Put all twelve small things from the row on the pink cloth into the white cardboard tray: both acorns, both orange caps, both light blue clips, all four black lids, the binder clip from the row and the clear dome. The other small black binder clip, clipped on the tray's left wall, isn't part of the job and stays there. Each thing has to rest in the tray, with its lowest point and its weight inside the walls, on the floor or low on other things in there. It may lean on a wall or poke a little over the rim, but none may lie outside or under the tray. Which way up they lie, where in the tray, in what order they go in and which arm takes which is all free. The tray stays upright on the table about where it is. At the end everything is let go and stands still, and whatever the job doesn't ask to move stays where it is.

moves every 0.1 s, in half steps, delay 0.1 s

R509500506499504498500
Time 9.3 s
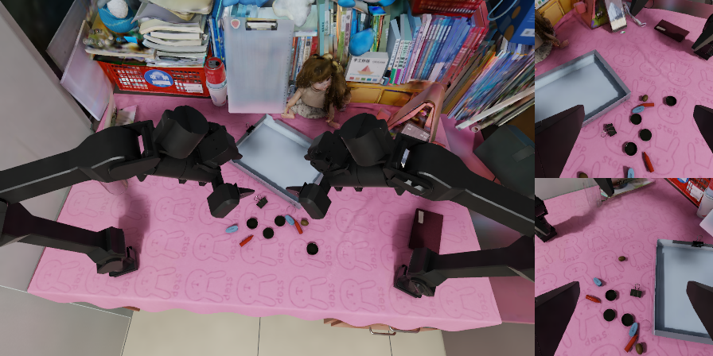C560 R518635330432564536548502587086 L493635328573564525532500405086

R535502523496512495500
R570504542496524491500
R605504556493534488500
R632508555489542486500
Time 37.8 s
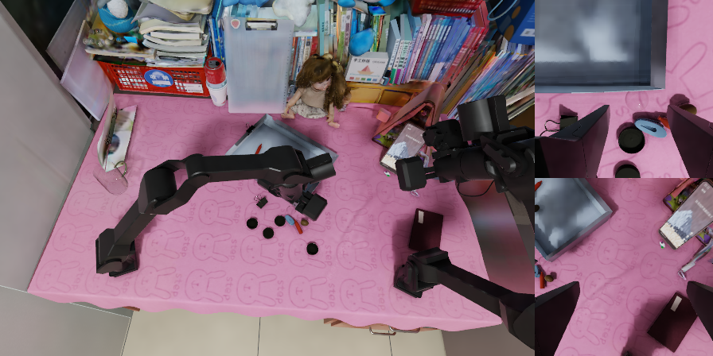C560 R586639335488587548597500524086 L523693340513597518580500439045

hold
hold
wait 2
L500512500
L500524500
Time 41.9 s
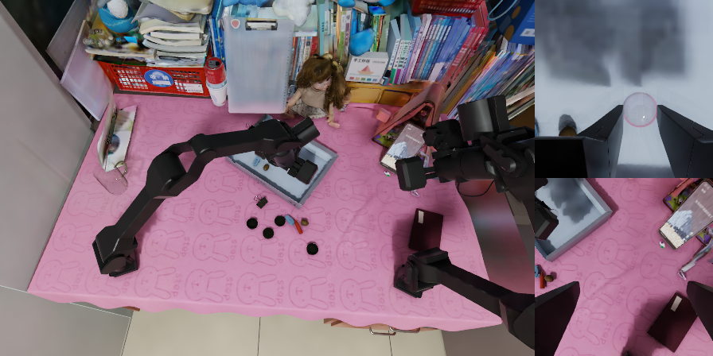C560 R586639335488587548597500524086 L522701374519594529582501442023

L505500496
hold
hold
hold
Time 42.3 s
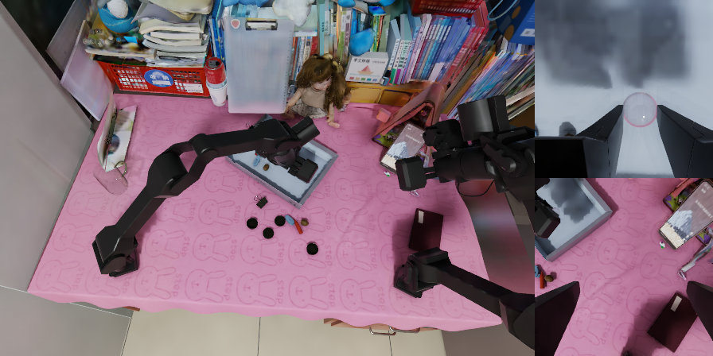C560 R586639335488587548597500524086 L523701374519593530582501442023

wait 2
L500510500
L500520500
L500518500
L500510500500500500515
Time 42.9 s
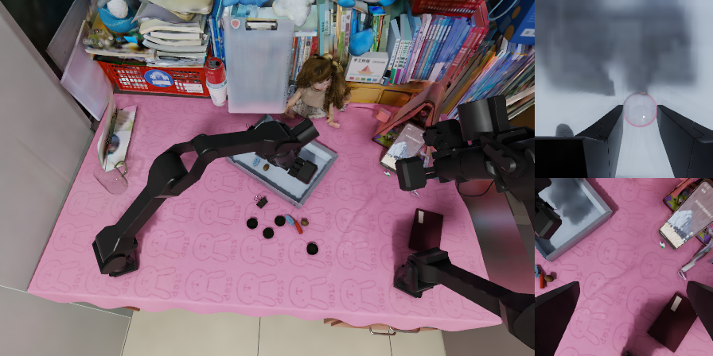C560 R586639335488587548597500524086 L523703374519593530582501442023

L500504500500500500515
L500490500500500500509
L500478500
L499472498500500500511
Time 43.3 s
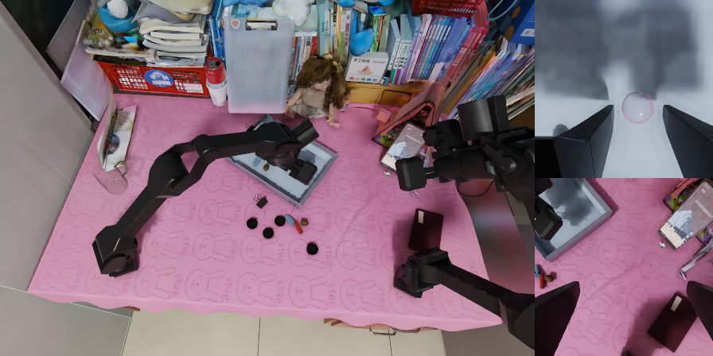C560 R586639335488587548597500524086 L523703374519594530582502442038

L500468500499500498512
L500468500500500500506
L502468499
L499468498
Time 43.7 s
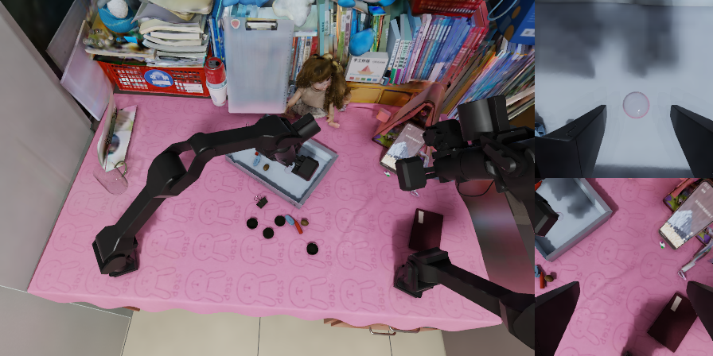C560 R586639335488587548597500524086 L523697374519594530582501442049

L499478498
L500492500
hold
hold
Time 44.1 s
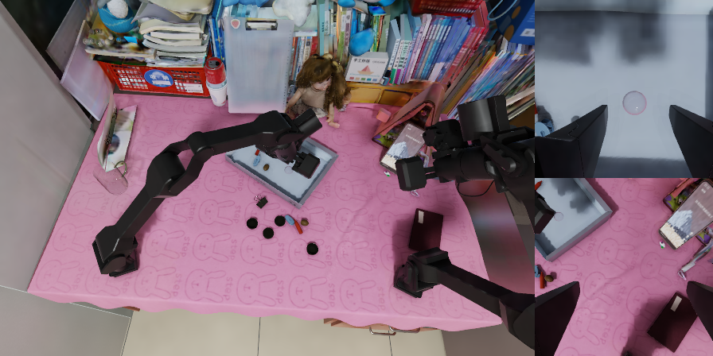C560 R586639335488587548597500524086 L523694374519594530582502442048

hold
L499506443490516507500
L485516318472548529500
L455520225458574547500
L444510264464564542500
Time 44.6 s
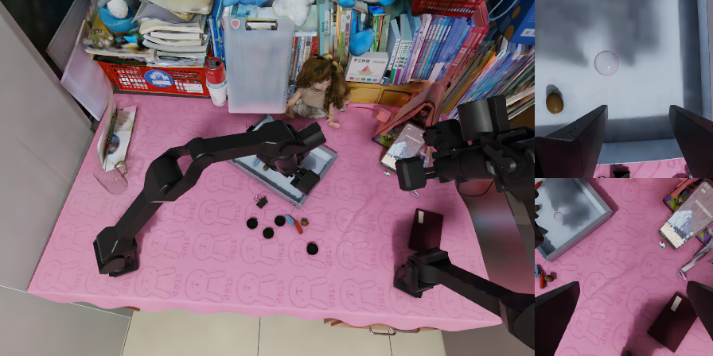C560 R586639335488587548597500524086 L520695352512598515568503427048

L465502394483530520500
L490498483497506502500
L499498506
hold
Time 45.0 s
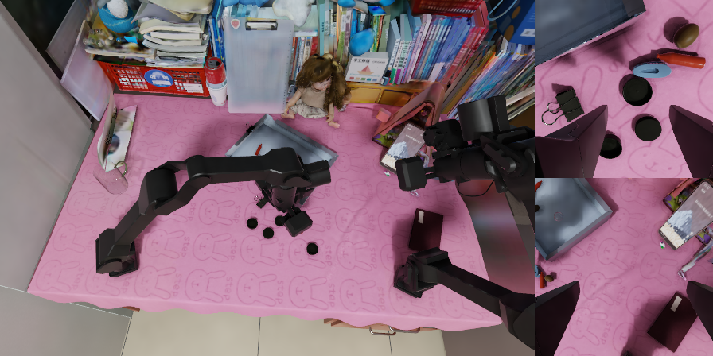C560 R586639335488587548597500524086 L514695331501600502551501414048

hold
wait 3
L500512500501506502500
L500524497501512502500
L500532497500514500500
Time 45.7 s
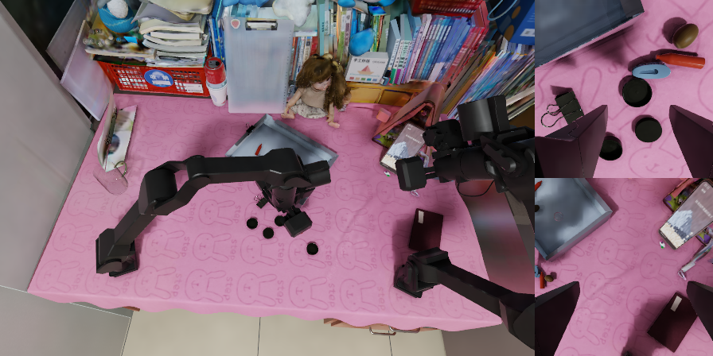C560 R586639335488587548597500524086 L514696331501600502549501413048

L502530499500514500500
L502530499500508500500
L500530500
L500532500
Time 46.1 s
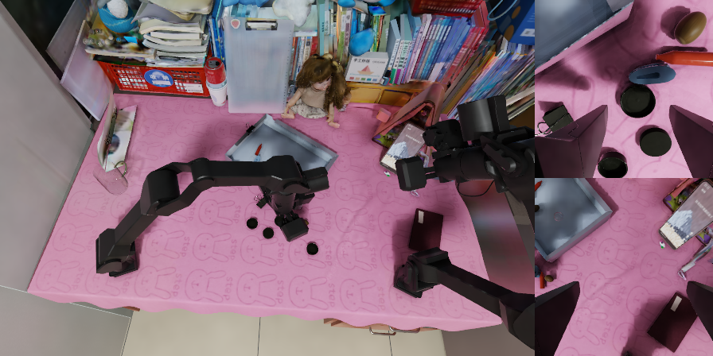C560 R586639335488587548597500524086 L514702330501600502542501409048

L500530500
L501518502
L500508500500500500475
L501502502500500500475
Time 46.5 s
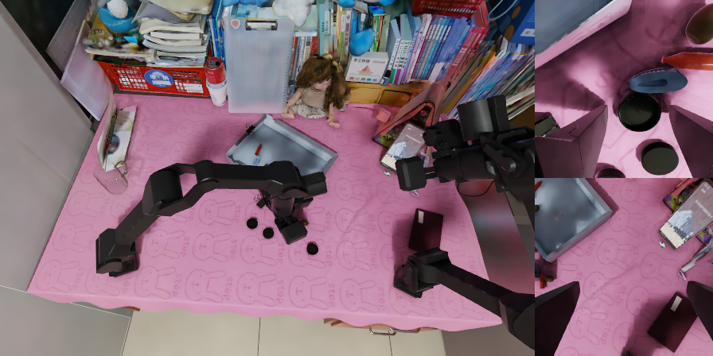C560 R586639335488587548597500524086 L514707330501600502542501409042

L500502500500500500487
L500502500500500500495
L500490500500500500495
L498476501500500500495
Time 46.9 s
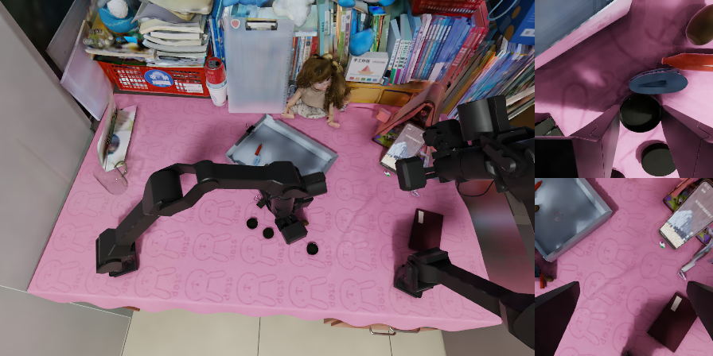C560 R586639335488587548597500524086 L514707330501600502542501409028

L500468500500500500505
L500468500
L500470500
L498470501
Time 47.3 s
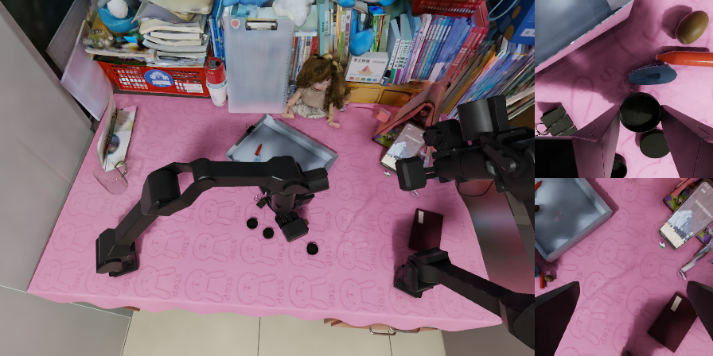C560 R586639335488587548597500524086 L514701330501600502542501409028

L499470498
L499474498
L500486500
L500494500
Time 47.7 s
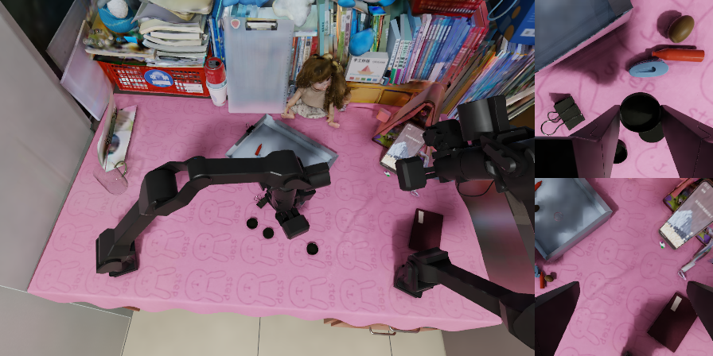C560 R586639335488587548597500524086 L514696330501600502542501409028

hold
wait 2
L508496547502494493500
L512492652508484481500
L501486740515474474500
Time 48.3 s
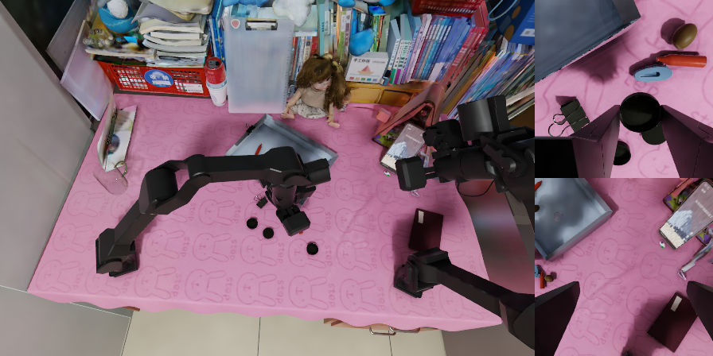C560 R586639335488587548597500524086 L515695337504600503544501410028

L483488713516478478500
L486494601510490490500
L499500516
L502502493
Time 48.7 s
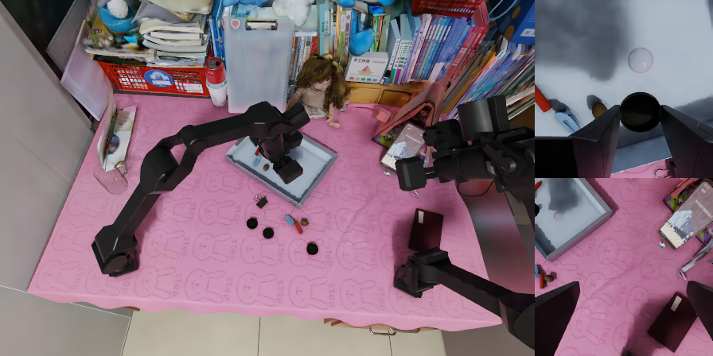C560 R586639335488587548597500524086 L514694369515598512555502416028

L500500500
hold
hold
hold
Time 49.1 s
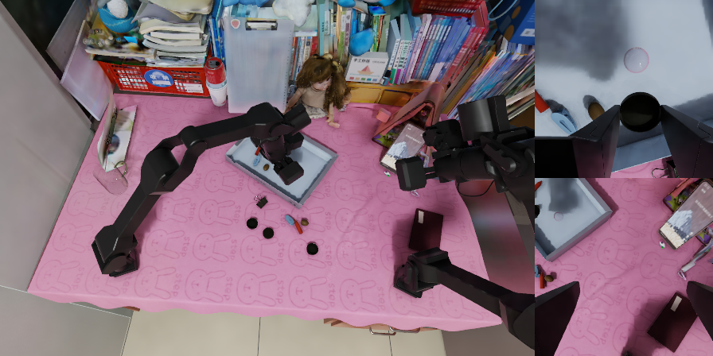C560 R586639335488587548597500524086 L514694369515598512555502416028

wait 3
L500512500
L502524499
L501528502
L501524502
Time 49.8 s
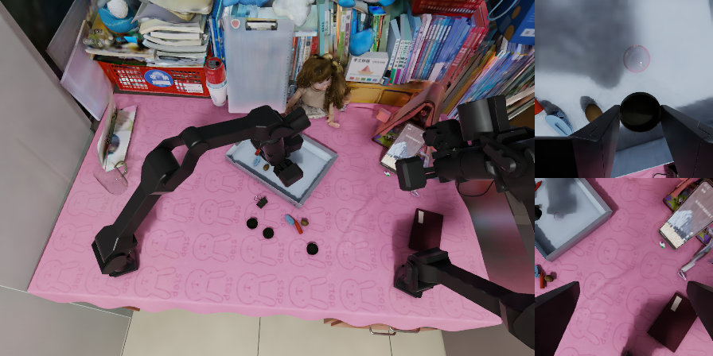C560 R586639335488587548597500524086 L514697369515598512555502416028

L501520502
L501518502
L501516502
L500516500
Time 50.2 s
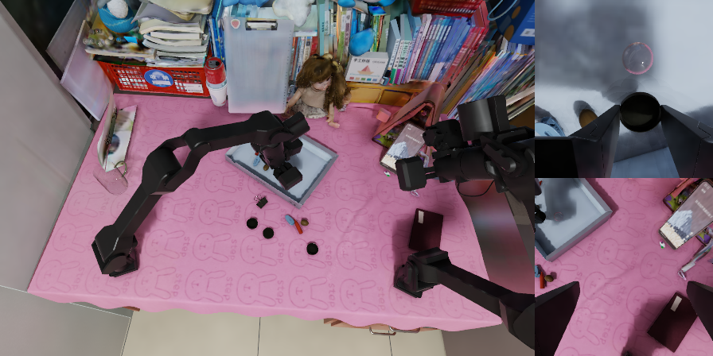C560 R586639335488587548597500524086 L514701369515598512555502416028

L500514500
L501510502
L501506502500500500514
L500504500500500500514
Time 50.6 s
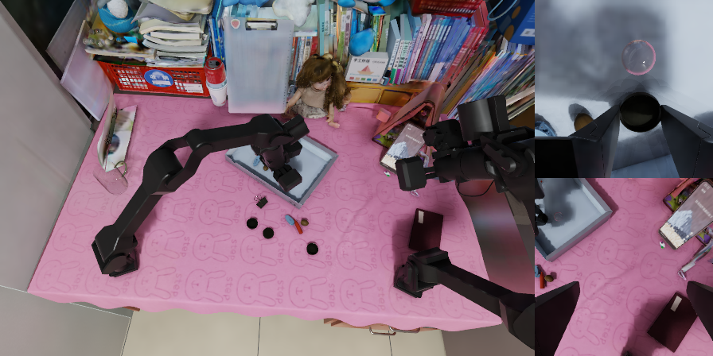C560 R586639335488587548597500524086 L514704369515598512555502416030

L500490500500500500518
L500476500500500500506
L501468502500500500505
L500476500
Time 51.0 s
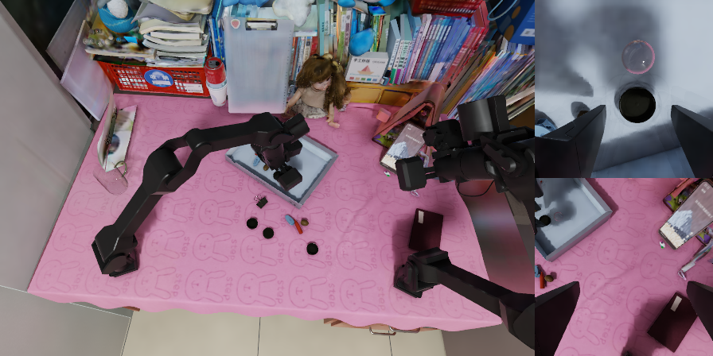C560 R586639335488587548597500524086 L514702369514598511555502416051

L500488500
hold
hold
hold
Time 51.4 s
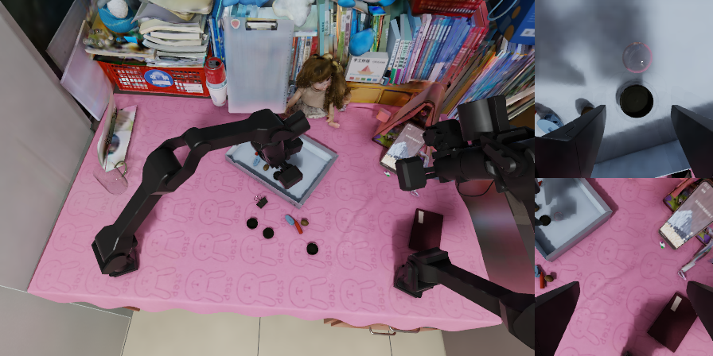C560 R586639335488587548597500524086 L514699369514598511555502416051

L498492504502498499500
L484476509500496497500
L465454517502492496500
L445430524504490495500
L429412526505486494500
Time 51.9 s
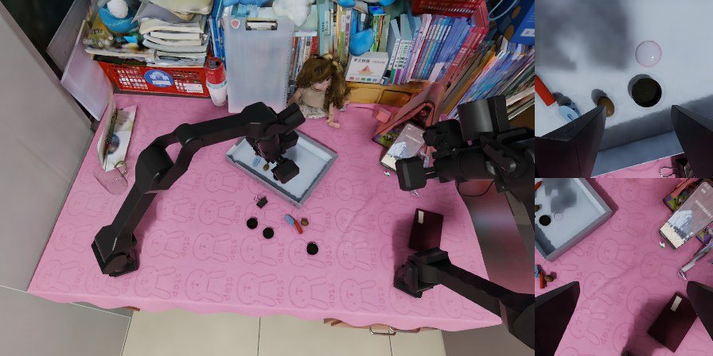C560 R586639335488587548597500524086 L509693371516598513558502418051

L411400525507484492500
L393392518507480492500
L380390508508478491500
L370392498508476491500
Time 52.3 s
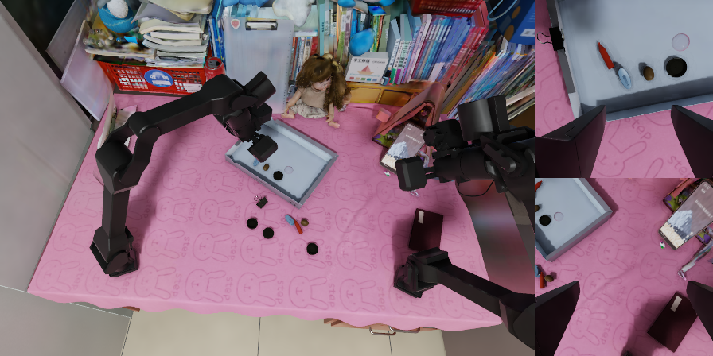C560 R586639335488587548597500524086 L491672375519596520567502426051

L362400484508476491500
L359408469510476490500
L362420457511476492500
L369434446511476492500
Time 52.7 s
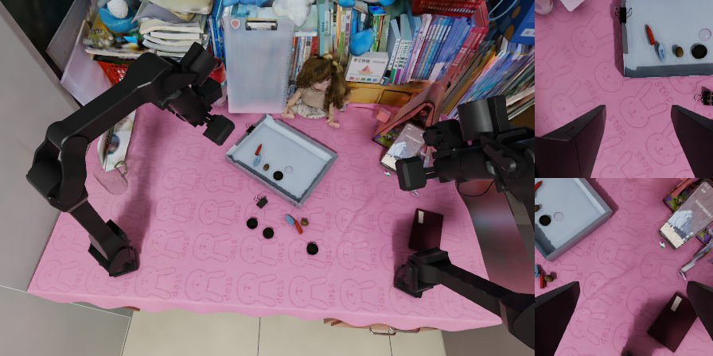C560 R586639335488587548597500524086 L464651372521593530579501439051

L377450437511478494500
L389464433511478494500
L404474432509480496500
L419486436509482496500
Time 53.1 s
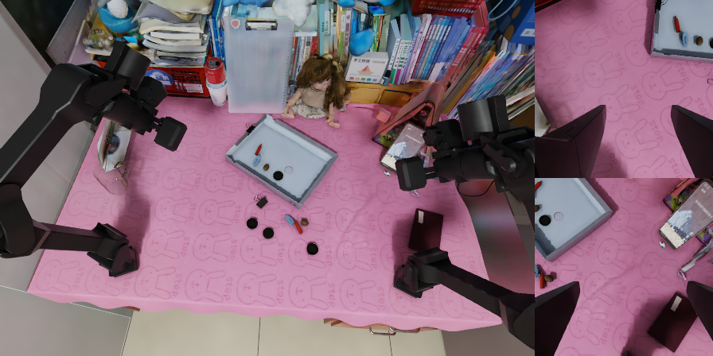C560 R586639335488587548597500524086 L441641360520589540588502452051

L434494442508484497500
L451498452506486498500
L465502464503490498500
L479502479503494498500
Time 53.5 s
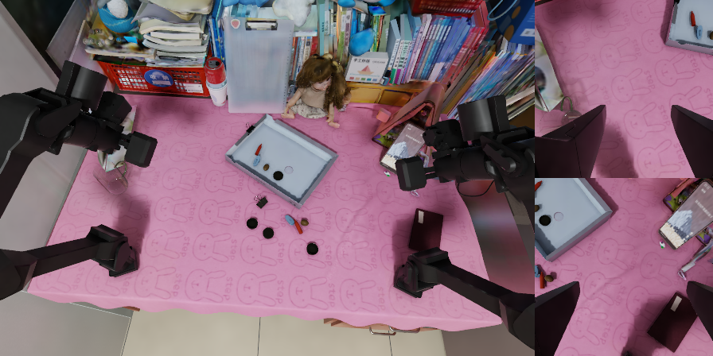C560 R586639335488587548597500524086 L428639349518587546592502461051

L491500492
hold
hold
hold
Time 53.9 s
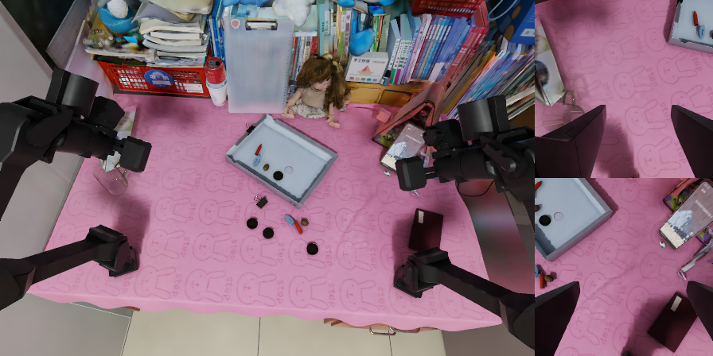C560 R586639335488587548597500524086 L427639347518586548593501463051

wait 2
R492506506500494500500
R467522523496476495500
R433548541492452489500
R401576548488430481500
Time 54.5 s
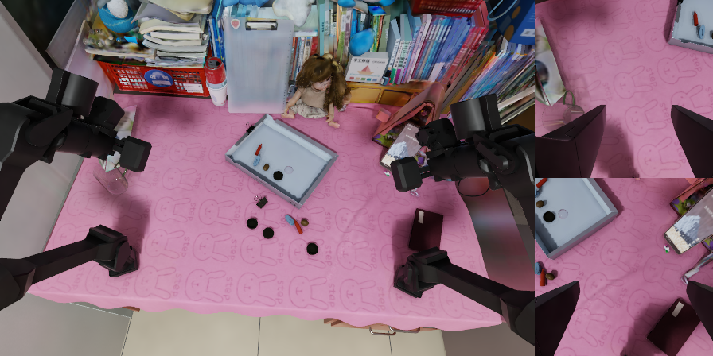C560 R582642338485588546594499534086 L427639347518586548593501463051

R373602538487414480500
R356622519487404480500
R352638490486398481500
R360644461488398481500
